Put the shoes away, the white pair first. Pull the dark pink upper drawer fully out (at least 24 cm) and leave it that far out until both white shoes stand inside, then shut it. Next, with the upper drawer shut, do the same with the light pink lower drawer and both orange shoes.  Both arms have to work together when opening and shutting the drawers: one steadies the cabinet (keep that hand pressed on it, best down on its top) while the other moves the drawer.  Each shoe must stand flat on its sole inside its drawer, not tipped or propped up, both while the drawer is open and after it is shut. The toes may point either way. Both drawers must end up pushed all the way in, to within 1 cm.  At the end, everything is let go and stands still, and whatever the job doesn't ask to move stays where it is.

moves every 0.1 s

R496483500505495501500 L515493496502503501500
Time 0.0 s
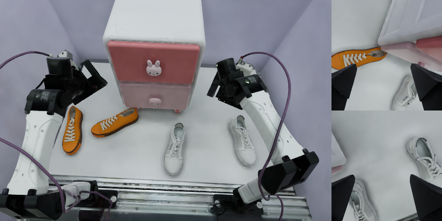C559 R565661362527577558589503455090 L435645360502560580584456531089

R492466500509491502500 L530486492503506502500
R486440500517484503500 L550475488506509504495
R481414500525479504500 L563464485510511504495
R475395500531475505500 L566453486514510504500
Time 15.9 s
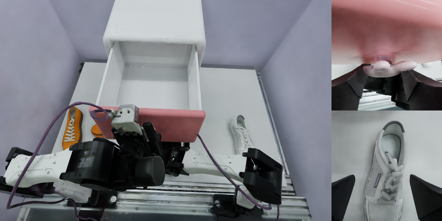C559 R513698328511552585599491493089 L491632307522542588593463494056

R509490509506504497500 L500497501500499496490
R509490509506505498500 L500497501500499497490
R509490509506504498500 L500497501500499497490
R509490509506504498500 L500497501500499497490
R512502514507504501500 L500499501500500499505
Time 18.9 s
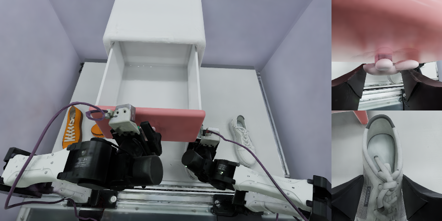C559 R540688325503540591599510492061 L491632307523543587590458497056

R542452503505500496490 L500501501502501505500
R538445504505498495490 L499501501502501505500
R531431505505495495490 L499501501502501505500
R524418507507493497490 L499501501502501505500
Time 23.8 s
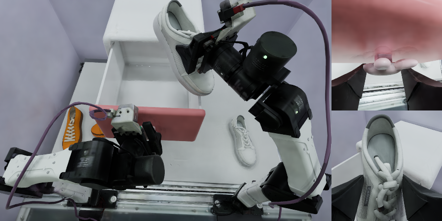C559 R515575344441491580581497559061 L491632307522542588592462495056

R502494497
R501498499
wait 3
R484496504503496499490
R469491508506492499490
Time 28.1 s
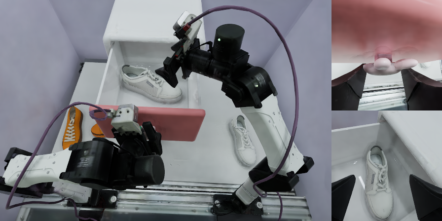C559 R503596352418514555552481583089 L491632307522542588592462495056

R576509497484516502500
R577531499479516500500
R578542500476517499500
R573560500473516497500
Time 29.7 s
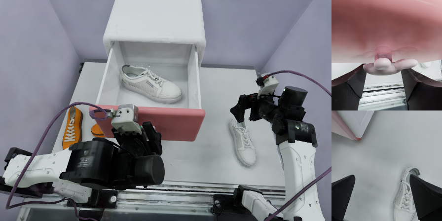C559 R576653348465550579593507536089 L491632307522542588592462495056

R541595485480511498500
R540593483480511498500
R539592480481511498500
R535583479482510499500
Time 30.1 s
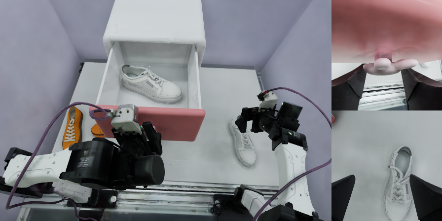C559 R590678345478560577597508522089 L491632307522542588592462495056

R531578478482509499500
R523566479483507500500
R516557479485505501500
R508544480486504502500
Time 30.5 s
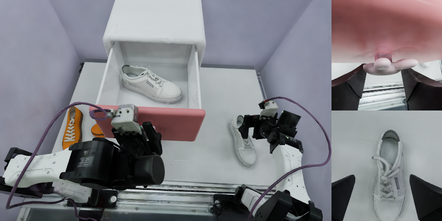C559 R597689344484564575599506516089 L491632307522542588592462495056

R503536481487503503500
R499531481486502504500
R498532480486502505500
R497533479485502505500
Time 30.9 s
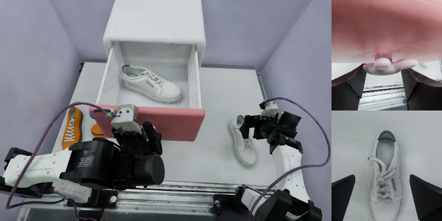C559 R598690344486563576599503515089 L491632307522542588592462495056

R497533479485502506500
R497533478485502506500
R496533478485502506500
R496533478485502506500
R496533478485501506500
R496533477484501506500
R496533477484502506500
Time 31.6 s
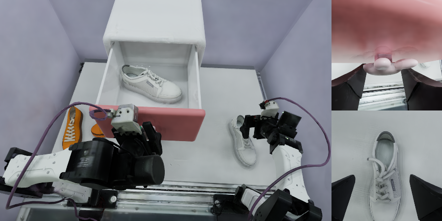C559 R599690345486563577599503515089 L491632307522542588592462495056

R495533477484502506500
R495533477485502506500
R495533477485502506500
R495533477484502506500
R495533477484502506500
R495533477485502506500
R495533477485502506500
R495533477485502507500
R495532477485502506500
R495532477485502506500
R495532477485502506500
R495533477485502507500
R495533477485502507500
R495530479485502506500
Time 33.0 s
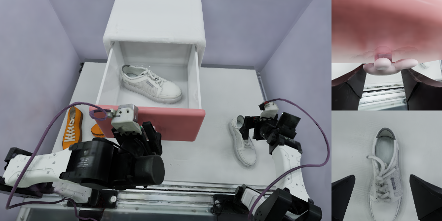C559 R599692344487564576599504515089 L491632307522542588592462495056

R495526480486501506500
R495525481487501506500
R495524481487501506500
R495524481487501505500
R495523481487501505500
R497537483491502503500
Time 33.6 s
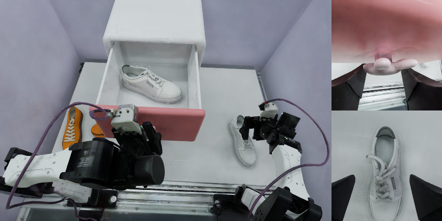C559 R599692344486565575599504514089 L491632307522542588592462495056

R499550486495503500500
R499562486495503500500
R499559489496503500500
R501545495497502500500
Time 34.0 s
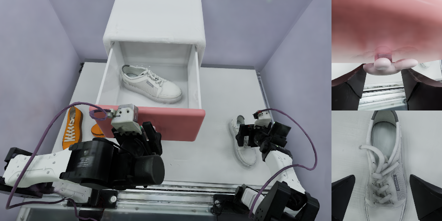C559 R599707341489565575599502513089 L491632307522542588592462495056

R500538495496502501500
R499527494496502502500
R498521492495501502500
R496518489493501503460
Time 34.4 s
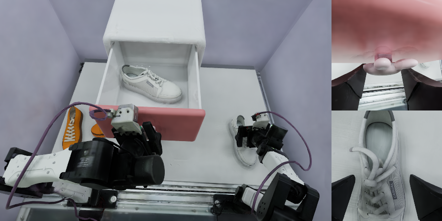C559 R600710343491562578599499512083 L491632307522542588592462495056

R495519487492501504460
R494521484490501505460
R495522484490502504460
R495522484490502504460
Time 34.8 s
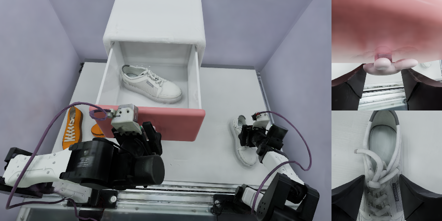C559 R600709344490561578599499513055 L491632307522542588592462495056

R495522484490502504460
R495507484490501504490
R495492485490501504490
R492477488493501505490
R488464493496500506490
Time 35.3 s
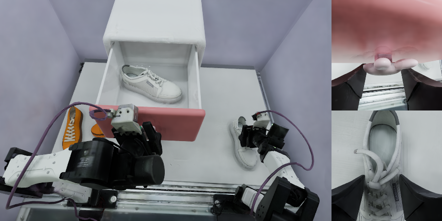C559 R599707342490565576599501512055 L491632307522542588592462495056

R482443503503498507490
R475428510507497508490
R468418510509495510490
R463415507509494512490
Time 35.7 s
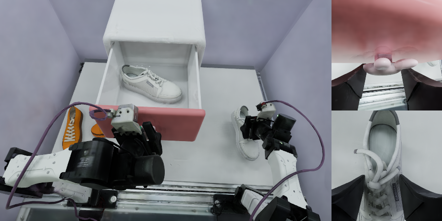C559 R595687346487557581599502515055 L491632307522542588592462495056

R461416502509494513490
R460418499508493514490
R459418496508493514490
R460417495508493514490
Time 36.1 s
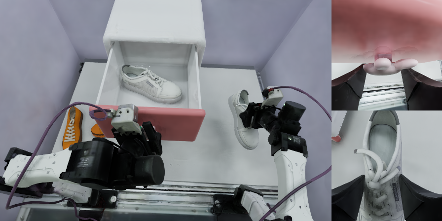C559 R587666348479547586598506520055 L491632307522542588592462495056

R460415493509492514490
R460414491509492514490
R461414489509492514490
R461415488509491514490
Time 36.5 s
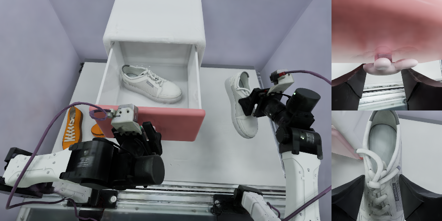C559 R575637348469532590595511529055 L491632307522542588592462495056

R462418489508491514490
R463420489508490514490
R462421489508490514490
R461420488509489515490
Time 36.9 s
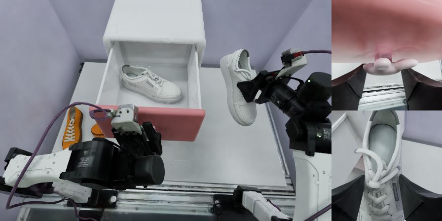C559 R564612347458518589590516539055 L491632307522542588592462495056

R459420487509488515490
R458421488509488515490
R455423489509487515490
R452426491509487515490
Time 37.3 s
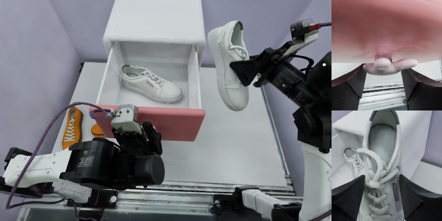C559 R552591345445503583582520554055 L491632307522542588592462495056

R449434493507486515490
R446440495507486514490
R449455498504488512490
R452467500503490510490
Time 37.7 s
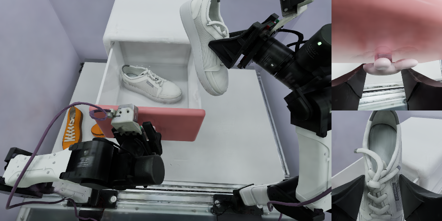C559 R530573344429489569566523571055 L491632307522542588592462495056

R465478501501494508490
R475483500501496506490
R489483499502499506490
R499483496503501505490
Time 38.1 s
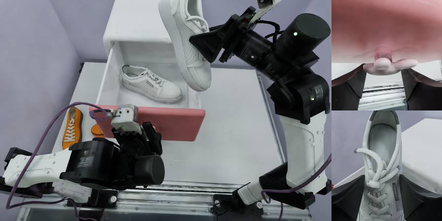C559 R521572346425488565561525575055 L491632307522542588592462495056

R504484495502502505490
R505484495503502505490
R504484494503502505490
R504484494503501505490
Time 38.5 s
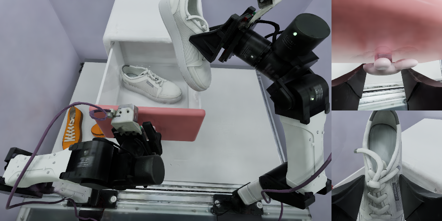C559 R521572346425488565561525575055 L491632307522542588592462495056

R504484494503501505490
R504484494503501505490
R504485494503501505490
R504484494503501505490
R504485494503501505490
R504485494503501505490
R504485494503501505490
R504485494503501505490
R504485494503501505490
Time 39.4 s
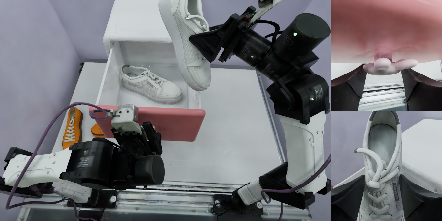C559 R521571346425487565561525575055 L491632307522542588592462495056

R504486494502501504490
R504488494502501503490
R503491494
R503491494
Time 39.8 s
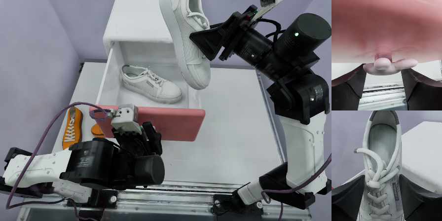C559 R521570346426486566561526574055 L491632307522542588592462495056

R503491494
R504491494
R504491494
R504491494
R504491494
R504492494
R488486495506499502490
R473481496509498502490
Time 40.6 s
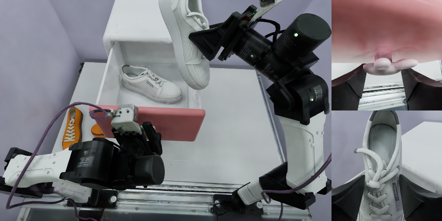C559 R520570346426486566561526574055 L491632307522542588592462495056

R454486498512497500490
R442496506513497497490
R440520516509498490490
R443534520507498486490
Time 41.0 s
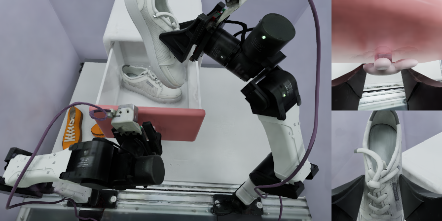C559 R503568343421480557554520582055 L491632307522542588592462495056

R453546519503497482490
R463552513501494480490
R476557506497491478490
R485563499493488476490
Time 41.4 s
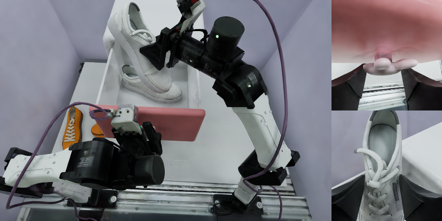C559 R489585349416497554553513584055 L491632307522542588592462495056

R493567492490487475490
R500568487487486474490
R502569482487486474490
R501572480486486474490
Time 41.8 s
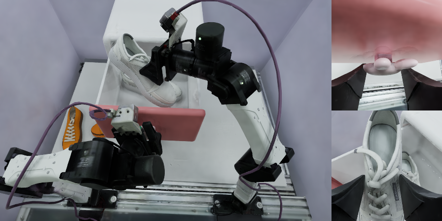C559 R487599346412518545547513587055 L491632307522542588592462495056

R498572480487487474490
R495572479488487475490
R494569482490488476490
R494565482491489478490
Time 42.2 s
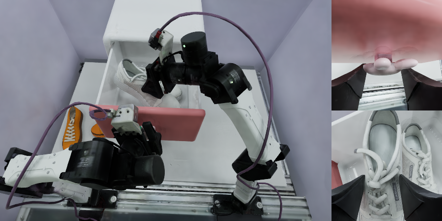C559 R487615343415539536544513589055 L491632307522542588592462495056

R498558485493491479490
R502555489494493480490
R504549492494494481490
R506546493494495482490
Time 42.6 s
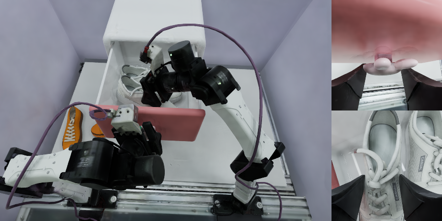C559 R486628339421553529541511591055 L491632307522542588592462495056

R505536494494496486490
R505526494495496490490
R505517493496496493515
R504515493497496494515
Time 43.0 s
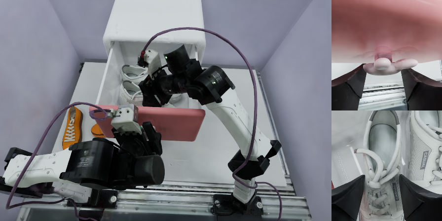C559 R486631340423558528541511590061 L491632307522542588592462495056

R504515493497496494515
R505516493496496493500
R506517492496496493500
R506518492496496492500
R506518492496496492500
R506502494497496498500
R506487497499496504500
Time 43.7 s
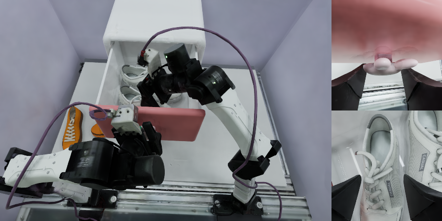C559 R486631340423557529541510591069 L491632307522542588592462495056

R507472507502498509500
R508463515505501513500
R516453524509506515500
R520451528512511515500
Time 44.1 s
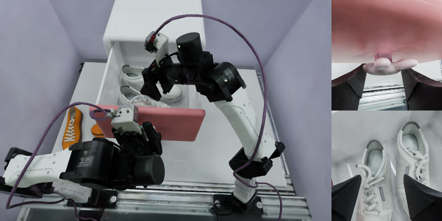C559 R486618345417542536542507591069 L491632307522542588592462495056

R530443525514515515500
R540435523516519515500
R549439529516523513460
R553448537514526512460
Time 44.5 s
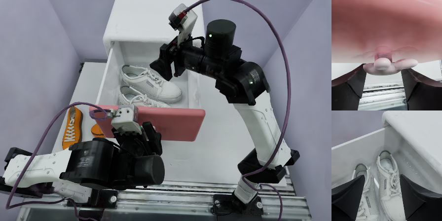C559 R497594353419514557557498582044 L491632307522542588592462495056

R553463551512528510460
R552473561510529509476
R548491569506528507481
R543504575502527506493
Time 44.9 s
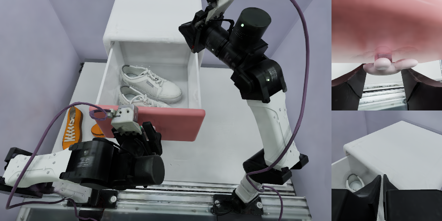C559 R512580365435494576576495565005 L491632307522542588592462495056

R530522572498522504500
R520535570494518502500
R509544558492512499500
R505544548491509497500
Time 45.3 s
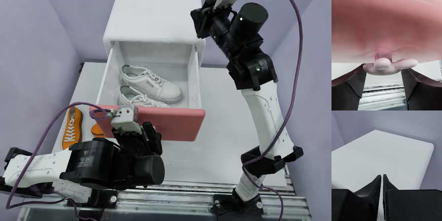C559 R521580383453485587588499548005 L491632307522542588592462495056

R502540533491506496500
R501533523491503496500
R501531517491502496500
R501532516491502495500
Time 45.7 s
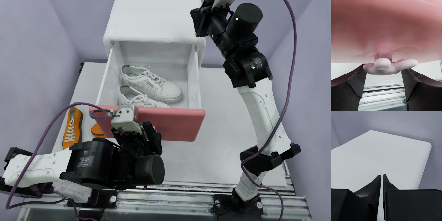C559 R521581386455484588589500545005 L491632307522542588592462495056

R500533516491502494500
R500534516490501494500
R500535516490501494500
R500535516490501494500
R499535516490501494500
R499535516490501494500
R499536516490501494500
R499536516490501494500
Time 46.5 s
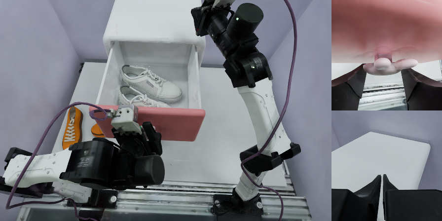C559 R522581386456483588589501545005 L491632307522542588592462495056

R499536516490501494500
R500535515490501494500
R500533514490501494500
R500534514490501494500
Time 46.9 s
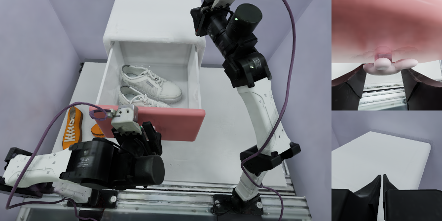C559 R522581386456483588589501545005 L491632307522542588592462495056

R500534514490501494500
R500534514490501494500
R500534514490501494500
R500534514490501494500
R500533513490501494500
R499531511490500494500
R497525507492500495500
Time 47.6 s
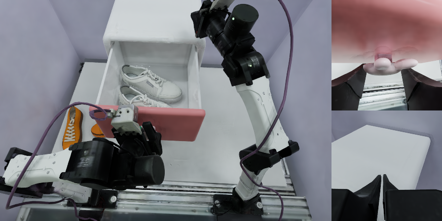C559 R522586389457489589590500544005 L491632307522542588592462495056

R498517503494499496500
R499509500497499498500
R499505499498499498500
R499505499
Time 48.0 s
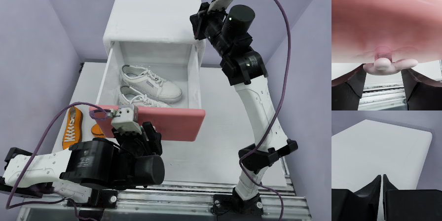C559 R522589390457492590590500544005 L491632307522542588592462495056

R500504499
R499504499
R501518496493499495500
R503531493487499493500
R505549489480499489500
R507560484475499486500
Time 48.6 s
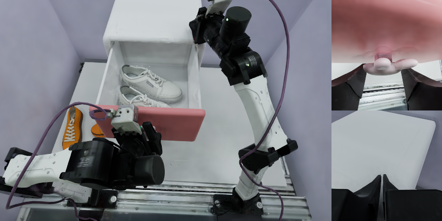C559 R522594390456499590590500544005 L491632307522542588592462495056

R508560481475499486500
R509556479476499486500
R509560480474499486500
R508565482473499485500
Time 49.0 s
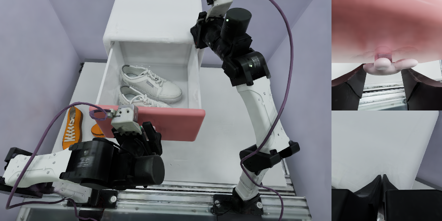C559 R523598387457508590590500544005 L491632307522542588592462495056

R506565485474499486500
R504565488475499486500
R504564490476499487500 L500500517
R504564490476499487500 L500500535
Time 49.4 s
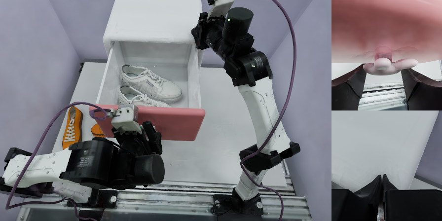C559 R524598386457510590590500544005 L491632309522542588592462495056

R503564491476499487500 L501500557
R503564491476499487500 L501499571
R503564491476499487500 L503498577500504501500
R502564492477499487500 L503498578501505503500
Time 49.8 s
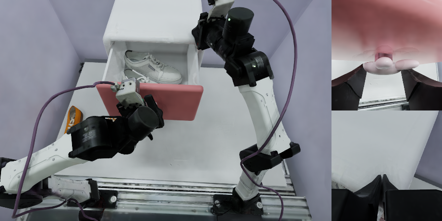C559 R524598386457510590590500544005 L492632330521543588591458500056

R502564493477499487500 L503498579502505504500
R502564493477499487500 L503499580502505504500
R502564493477499487500 L503500578502505504500
R502564493477499487500 L503500576502505504500
